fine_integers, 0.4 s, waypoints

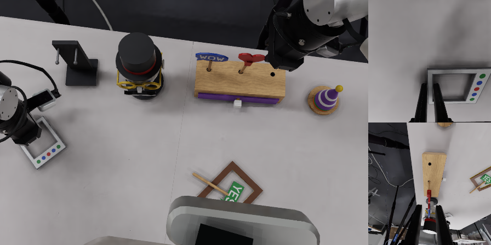R 486 -123 217, 4 27 -96, -100 -5 -6, 24. L 293 433 14, -1 1 -100, -69 -73 0, 10. Camera 129 11 934, 24 3 -97, 13 -99 0
48550,-12309,21741,-21051,19953,2309,2366,29258,43312,1416,-29139,11554,175,955

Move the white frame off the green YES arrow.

48534,-12330,21712,-21047,19956,2324,2366,29258,43312,1416,-29139,11554,175,2826
